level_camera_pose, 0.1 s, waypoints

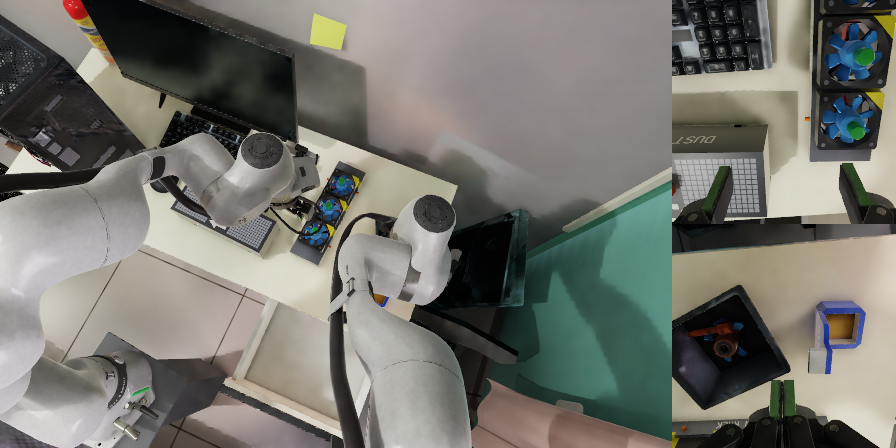R 140 1002 216, -6 100 0, -43 -2 -90, 0. L -114 994 335, 1 100 4, 90 1 -43, 75. Camera 1147, 1 96 29, 100 -1 0
R535750304494600500457498410000 L471748334501600504590501457075

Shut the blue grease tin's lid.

R537752306499600500456500410000 L447745333501600503590501455075
